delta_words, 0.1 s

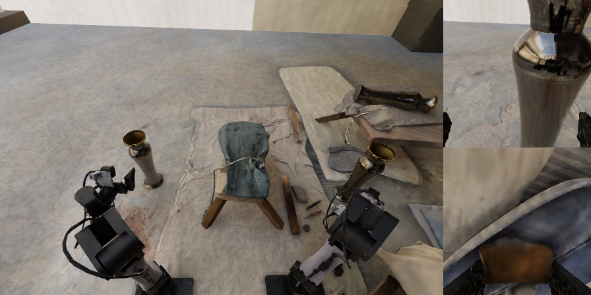R 524 846 291, 23 96 -16, 92 -17 35, 48. L -408 654 485, 12 2 99, 99 -3 -12, 93. Camera 870, 0 73 68, 100 0 0

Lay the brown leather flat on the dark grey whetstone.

R left 15 up 40 away 36 ccw 8 tipleft 2 close 43 L right 0 open 1
